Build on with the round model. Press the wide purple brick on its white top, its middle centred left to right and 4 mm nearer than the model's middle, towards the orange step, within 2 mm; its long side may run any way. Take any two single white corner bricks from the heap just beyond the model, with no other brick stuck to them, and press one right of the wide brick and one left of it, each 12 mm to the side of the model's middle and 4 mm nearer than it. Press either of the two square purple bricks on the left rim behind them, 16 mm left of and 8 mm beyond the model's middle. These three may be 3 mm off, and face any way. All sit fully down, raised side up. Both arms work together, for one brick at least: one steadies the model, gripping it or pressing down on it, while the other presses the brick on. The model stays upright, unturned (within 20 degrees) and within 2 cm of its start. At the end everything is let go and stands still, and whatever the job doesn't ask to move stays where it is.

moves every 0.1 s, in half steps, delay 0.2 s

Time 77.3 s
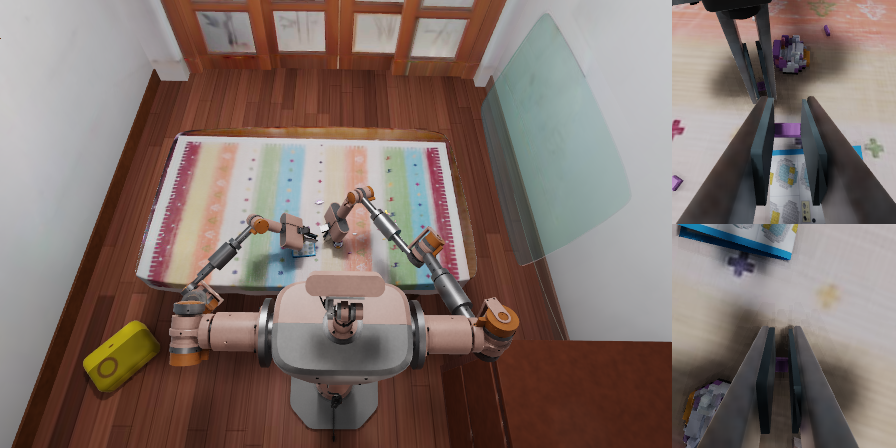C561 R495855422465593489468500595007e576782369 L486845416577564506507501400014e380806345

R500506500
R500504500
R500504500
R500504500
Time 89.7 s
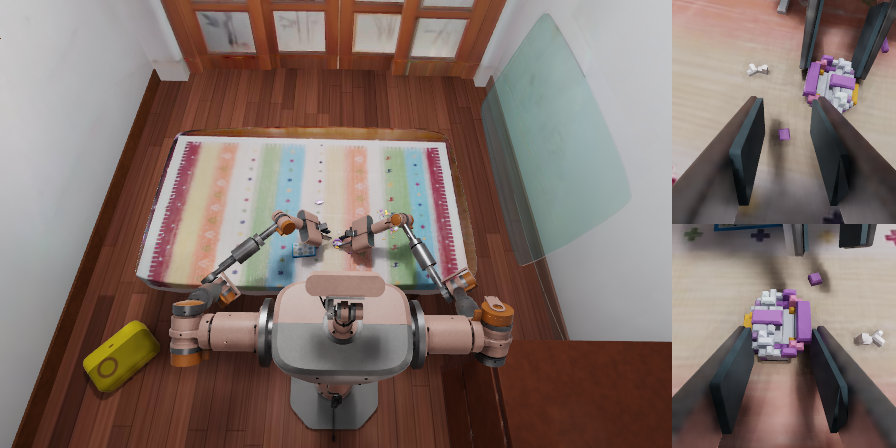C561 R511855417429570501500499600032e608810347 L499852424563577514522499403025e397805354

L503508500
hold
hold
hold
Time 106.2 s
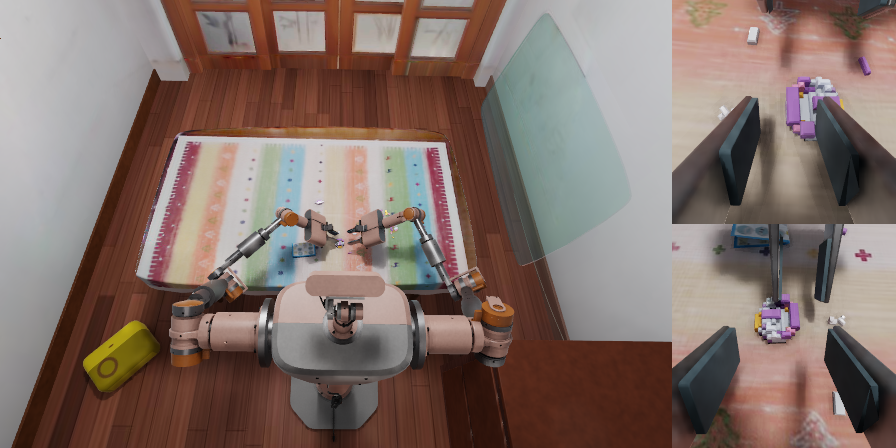C561 R519847418425566498497499600049e614809348 L508852422572570500504496400030e402803358

R474530494497496513500
R480522496499498507500
R486520499
R493512499
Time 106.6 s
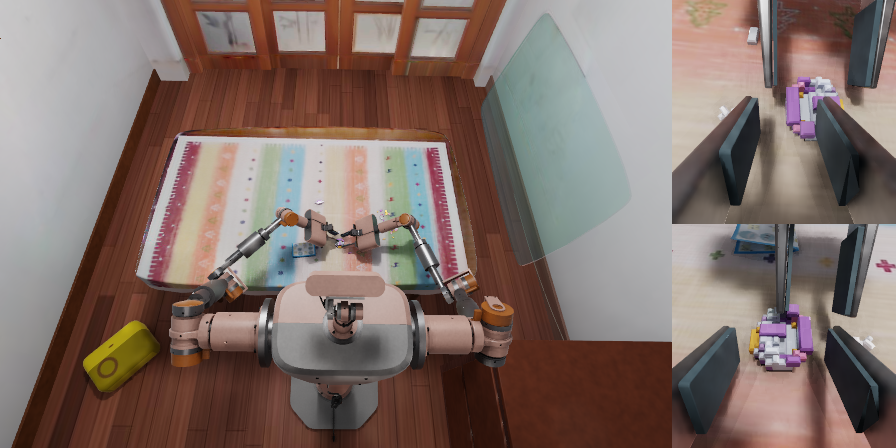C561 R513854417418557495493499600049e608810346 L508852422572570500504496400030e402803358

R498504499
hold
hold
R496500499
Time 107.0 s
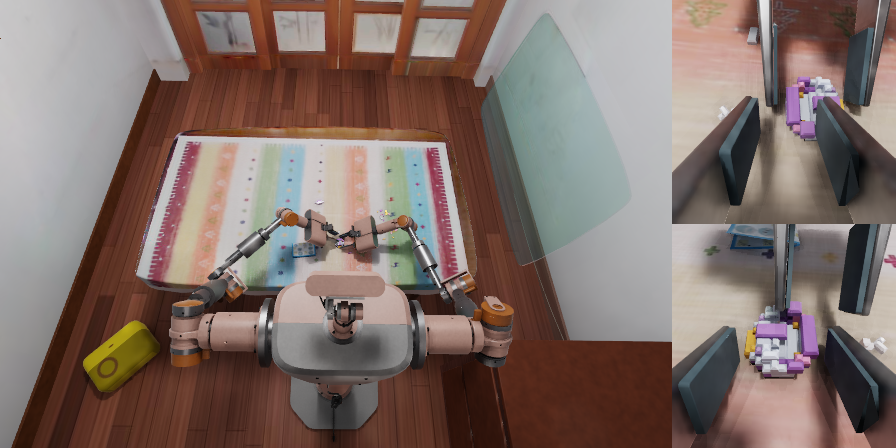C561 R512855417418557495493499600049e607810346 L508852422572570500504496400030e402803358

R491500498
R494500498
hold
R500500500498500499484
R500500500498500499484
R500500500500500500494
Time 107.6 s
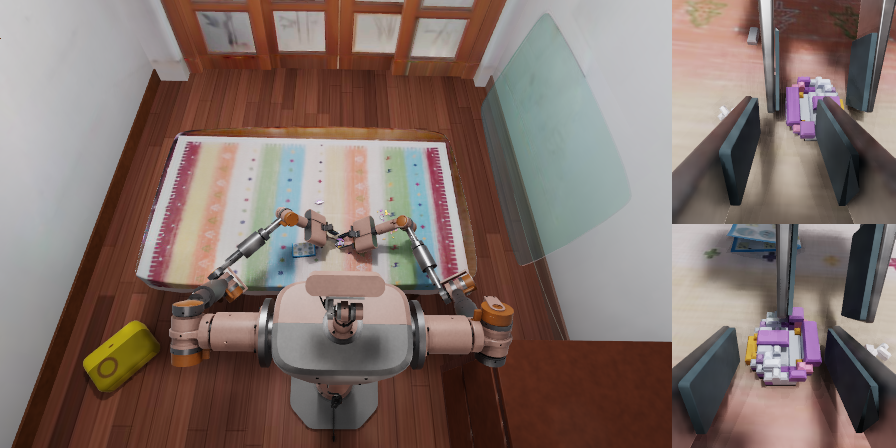C561 R511855416418557495494499600040e606810346 L508852422572570500504496400030e402803358

R498500499500500500494
R498500499500500500494
R500500500500500500504
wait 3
L497500500
L494498501
L494498501
L493500499
L491498498
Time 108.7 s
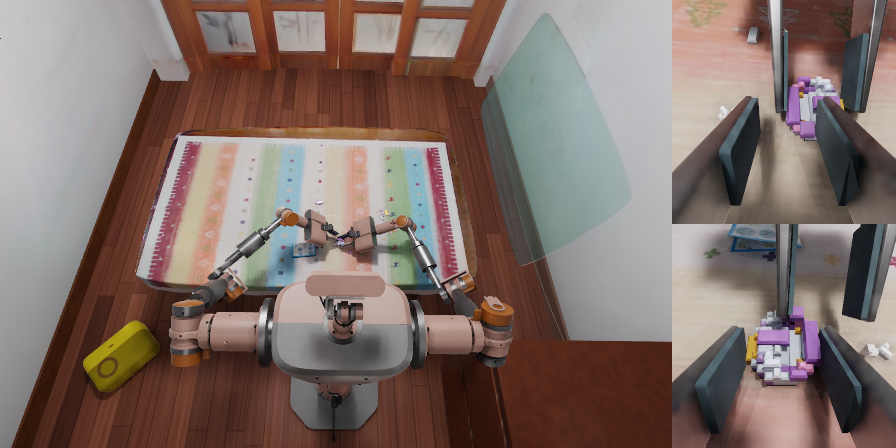C561 R511855416418557495494499600040e606810346 L508852422572570500504496400030e402803358

L490498500
L483496499
L478492498
L486496499
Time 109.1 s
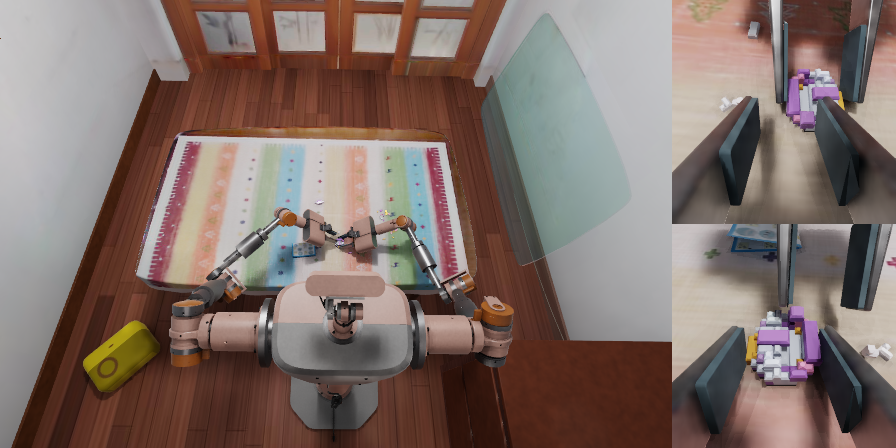C561 R511855416418557495494499600040e606810346 L505852422571570500504496400030e400803357

L496500499
hold
hold
hold
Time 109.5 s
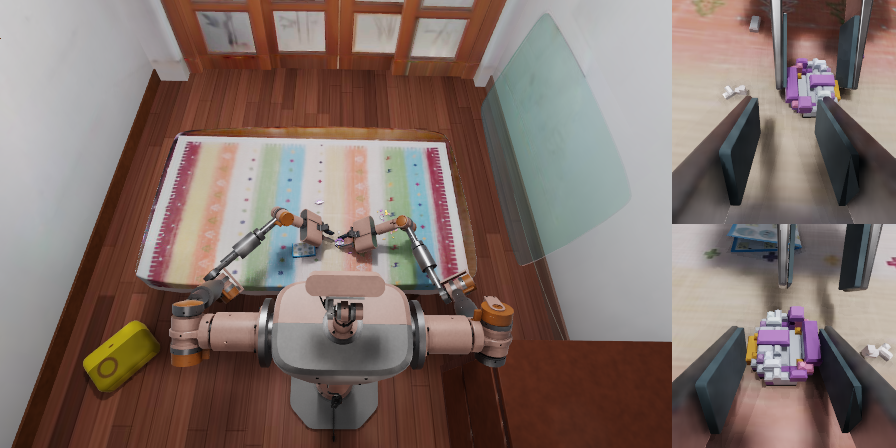C561 R511855416418557495494499600039e606810346 L503851421571570500504496400030e398803357

R500500500500500500514 L491484495
R500500500500500500513 L482468491
L479458488
L477456487
R512480502 L480464489
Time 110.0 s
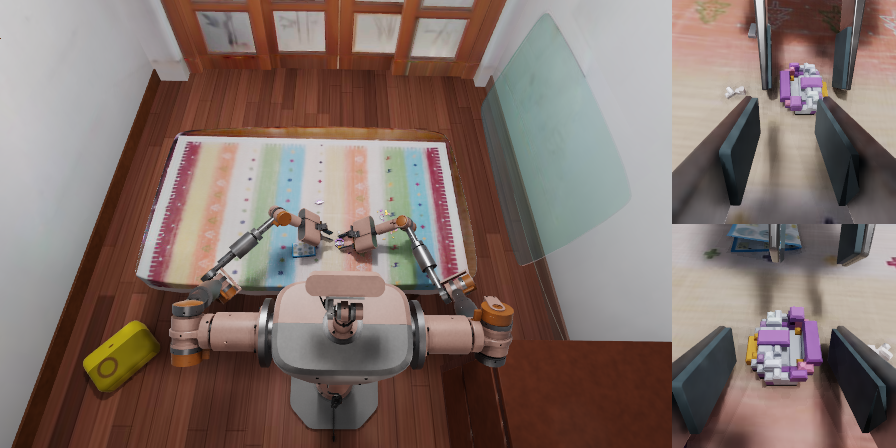C561 R511855416418557495494499600053e607810346 L500846420571570500504496400030e395802357

R523458503 L485472490
R536452503 L491486495
R546454507 L497496497
R543462507
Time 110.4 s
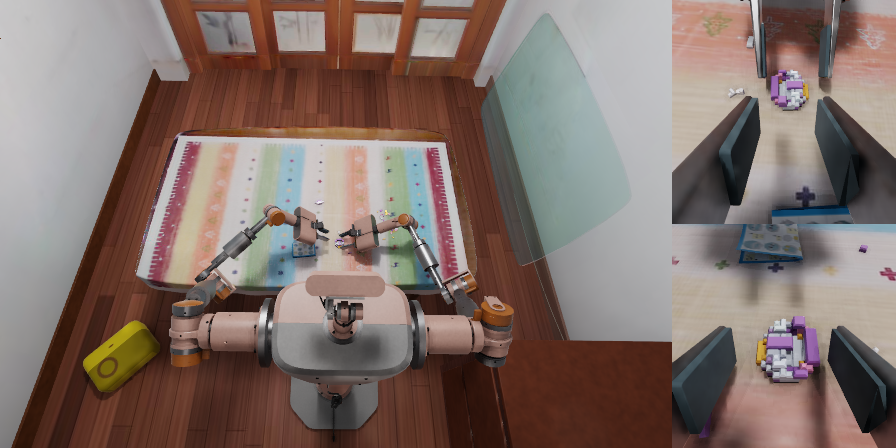C561 R514849416418557494493500600053e609810346 L497840418571570500504497400030e391802356

R536470506
R517486504
R506496502
hold
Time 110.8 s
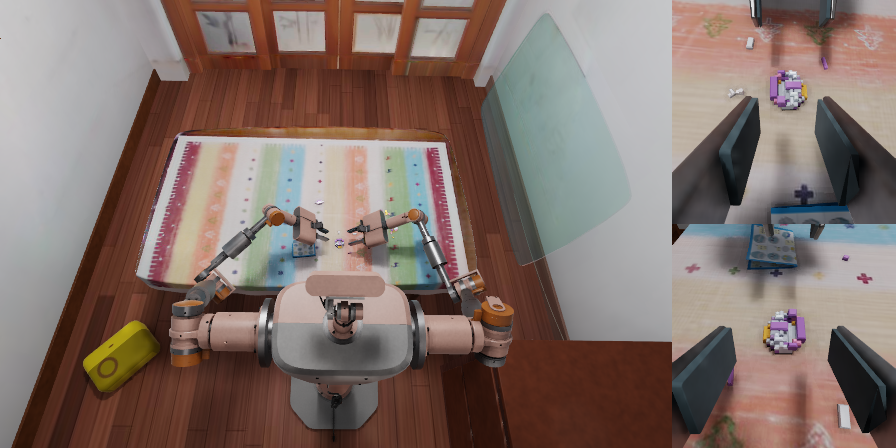C561 R521843417418557495493500600053e614809346 L497840418571570500504497400030e391802356

hold
hold
hold
hold
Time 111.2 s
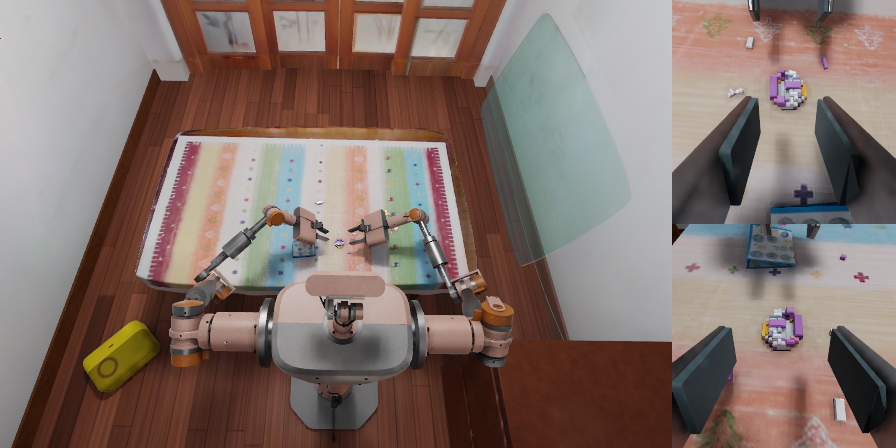C561 R521843417418557495493499600053e615809346 L497840418571570500504496400030e391802356

hold
hold
hold
hold
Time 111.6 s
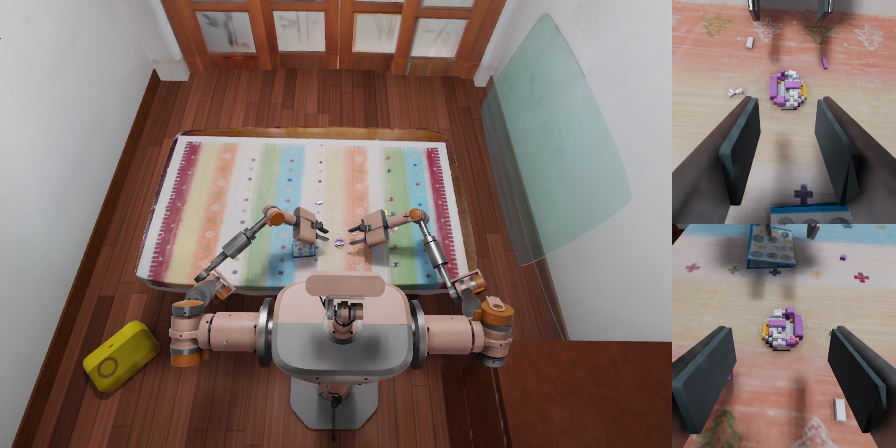C561 R521843417418557495493500600053e615809346 L497840418571570500504496400030e391802356

hold
hold
hold
hold
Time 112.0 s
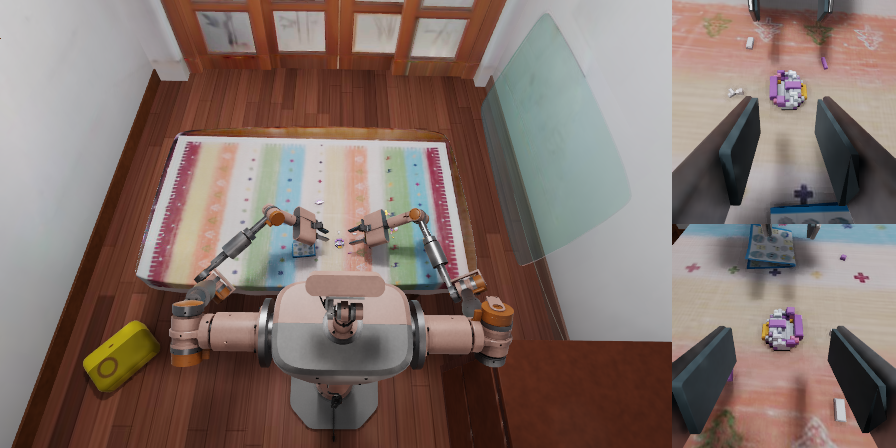C561 R521843417418557495493500600053e615809346 L497840418571570500504496400030e391802356

done
